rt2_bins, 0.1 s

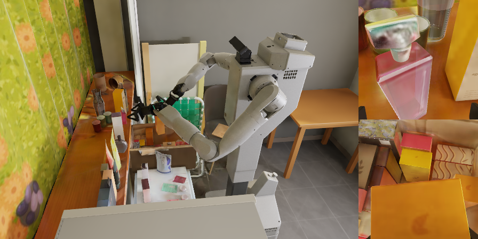R 546 -261 344, 65 10 -75, 15 -99 0, 54. L 745 -162 427, 90 -31 -30, -32 -95 3, 76. Base. Head 0 41. Camera 634 1320 1373, -11 -82 -56, -99 14 0

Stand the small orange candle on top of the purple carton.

0 131 132 133 129 127 129 216 120 133 132 127 126 130 35 128 128 128 128 128
